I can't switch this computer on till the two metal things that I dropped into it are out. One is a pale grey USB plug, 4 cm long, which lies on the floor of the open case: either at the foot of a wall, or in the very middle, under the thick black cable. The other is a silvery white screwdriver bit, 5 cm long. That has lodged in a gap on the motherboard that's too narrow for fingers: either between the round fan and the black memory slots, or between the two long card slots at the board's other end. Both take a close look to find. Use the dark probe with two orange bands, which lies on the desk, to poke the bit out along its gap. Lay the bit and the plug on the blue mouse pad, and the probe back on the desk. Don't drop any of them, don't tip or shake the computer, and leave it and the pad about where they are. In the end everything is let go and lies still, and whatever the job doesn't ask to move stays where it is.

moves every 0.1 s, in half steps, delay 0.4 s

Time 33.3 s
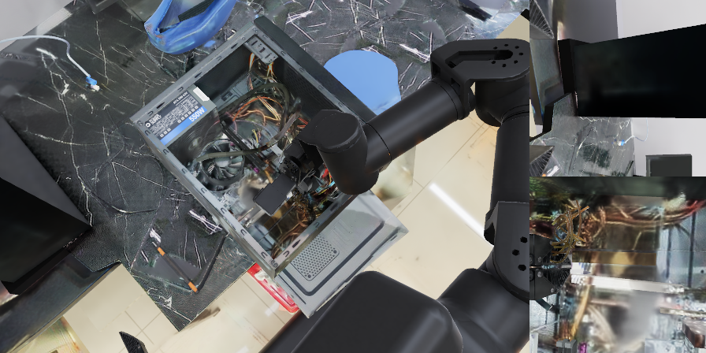C572 R517747325500600499426500567004e591654337 L419719246445525580583501556109e508687129

R498398533507512503497
R505390550508518502497
R511386563508522502497
R522388579508526504497
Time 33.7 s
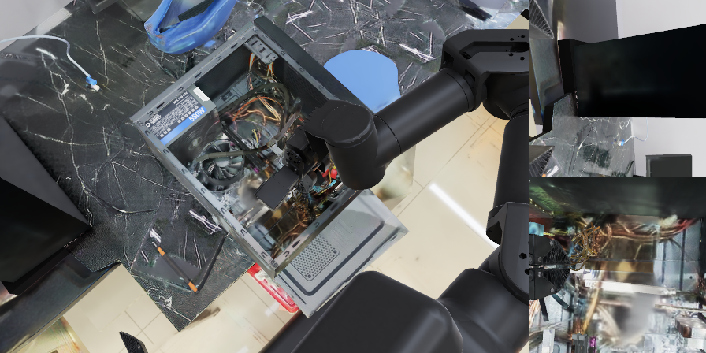C572 R518735325501600498426502567004e593649338 L419719246445525580583501556109e508687129

R530394591508530504497
R541406600506532506497
R546416604503534505497
R554432608503538505497
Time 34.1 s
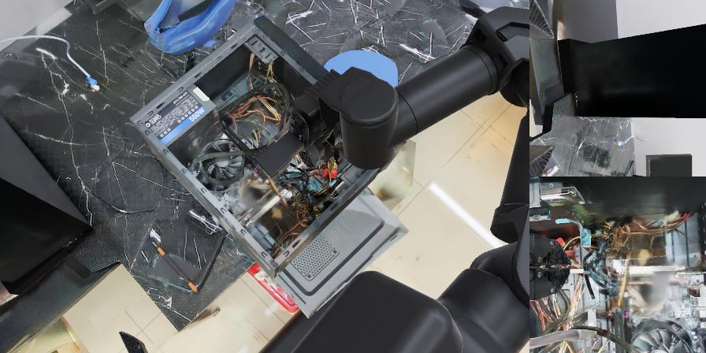C572 R522714334503600500436502577004e597640337 L419719246445525580583501556109e508687129

R555444610503538505497
R557464606502538506497
R557478602500540507497
R555498596499540506497
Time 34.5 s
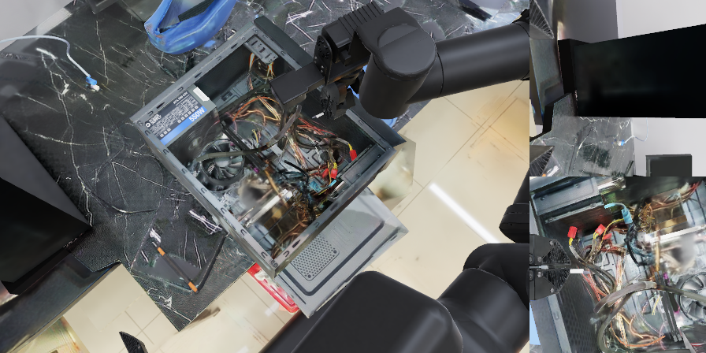C572 R532698353502600502456499590004e607634334 L419719246445525580583501556109e508687129

R553512592501538504497
R546530582501538504497
R543542577499540503497e484498508
R534558569498540501497e473502514
